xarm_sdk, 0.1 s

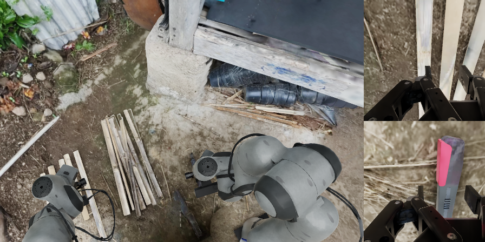R 355 -203 29, 15 -3 -99, 18 98 0, 58. L 533 327 81, 16 -1 -99, 1 100 0, 41. Camera 144 -8 1271, 36 -18 -91, -45 -89 0
right.set_servo_cartesian([355.3, -203.2, 29.0, -179.7, 8.9, 169.7])
right.set_gripper_position(566)
left.set_servo_cartesian([532.7, 327.3, 80.7, -179.8, 9.3, 179.7])
left.set_gripper_position(402)

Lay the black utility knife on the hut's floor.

right.set_servo_cartesian([356.0, -201.8, 22.2, -179.8, 8.9, 169.7])
right.set_gripper_position(564)
left.set_servo_cartesian([542.1, 277.0, 100.7, -180.5, 7.4, 179.6])
left.set_gripper_position(395)
